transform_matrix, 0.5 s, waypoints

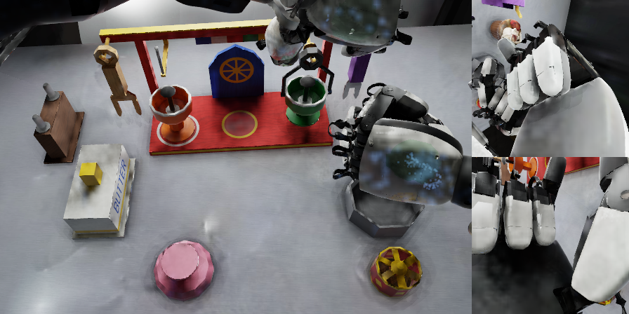R 483 -140 110, 68 3 -74, -3 -100 -6, 39, tips 44 105 69, 46 40 75, 27 74 5, 40 74 -9, 51 73 -27. L 535 -66 173, -7 -1 -100, 2 -100 1, 49, tips 34 -110 71, 35 -35 74, 12 -75 5, 24 -76 -10, 38 -77 -26. Camera 168 25 491, 56 3 -82, -2 -100 -5
right matrix: 0.735 -0.028 0.677 0.483 -0.063 -0.998 0.027 -0.140 0.675 -0.063 -0.735 0.110; gripper: 0.039; thumb: 0.044 0.105 0.069; index: 0.046 0.040 0.075; middle: 0.027 0.074 0.005; ring: 0.040 0.074 -0.009; little: 0.051 0.073 -0.027
left matrix: 0.997 0.023 -0.070 0.535 0.022 -1.000 -0.011 -0.066 -0.071 0.009 -0.997 0.173; gripper: 0.049; thumb: 0.034 -0.110 0.071; index: 0.035 -0.035 0.074; middle: 0.012 -0.075 0.005; ring: 0.024 -0.076 -0.010; little: 0.038 -0.077 -0.026

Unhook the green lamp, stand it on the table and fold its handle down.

right matrix: 0.698 -0.001 0.716 0.490 -0.001 -1.000 -0.001 -0.142 0.716 0.000 -0.698 0.106; gripper: 0.036; thumb: 0.043 0.106 0.069
left matrix: 0.997 0.029 -0.068 0.537 0.028 -1.000 -0.012 -0.064 -0.068 0.010 -0.998 0.171; gripper: 0.046; thumb: 0.034 -0.111 0.072
